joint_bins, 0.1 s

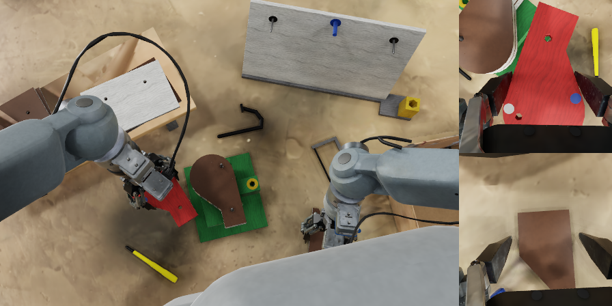R joints -34 44 -61 88 -36 21 -52, 114 -187 14, -40 15 -91, 35 94 0, 83. L joints -5 -39 78 -98 0 -5 57, 287 147 182, -28 -26 -92, -66 75 -1, 76. Camera 112 45 1191, 22 -5 -97, -21 -98 0

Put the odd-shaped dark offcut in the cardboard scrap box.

128 128 128 128 128 128 128 109 139 130 125 139 130 126 120 91
